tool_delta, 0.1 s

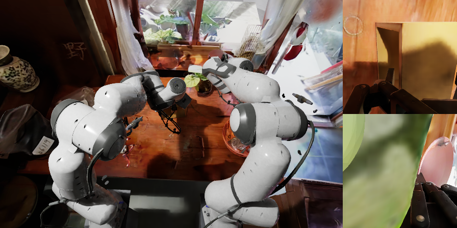R 290 935 830, -8 72 69, -8 -69 72, 2. L 5 1011 639, -6 92 38, -12 -38 92, 89. Camera 1156, 0 88 48, 100 0 0

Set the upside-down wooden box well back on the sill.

R500500500500500500498 L492506503497499499500
